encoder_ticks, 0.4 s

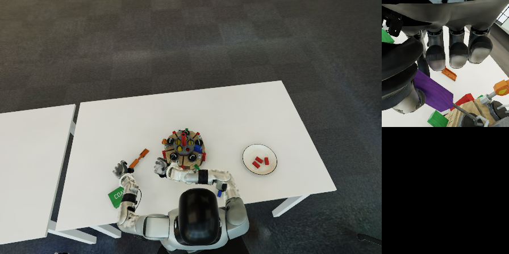R joints -69 -4 71 6 -55 10 47, 279 145 133, 34 -15 -93, -38 -92 1, 16, tips -11 -82 133, -12 -112 133, 2 -82 86, 16 -84 82, 28 -86 76. L joints -11 49 -19 19 0 35 11, 348 353 36, 58 -30 -76, 61 77 16, 31, tips 15 75 136, 13 119 134, 17 82 84, 30 83 78, 44 87 71. Camera -136 10 1121, 56 0 -83, -2 -100 -2
1260,1999,2853,2116,1418,2161,2587,16,-11,-82,133,-12,-112,133,2,-82,86,16,-84,82,28,-86,76,1920,2606,1837,2265,2045,2444,2177,31,15,75,136,13,119,134,17,82,84,30,83,78,44,87,71

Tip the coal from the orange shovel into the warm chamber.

1270,2018,2867,2084,1397,2197,2619,0,-11,-82,133,-12,-111,133,2,-82,86,16,-84,82,28,-86,76,1920,2606,1837,2265,2045,2444,2177,36,15,76,136,13,119,134,17,82,84,30,83,78,44,87,71
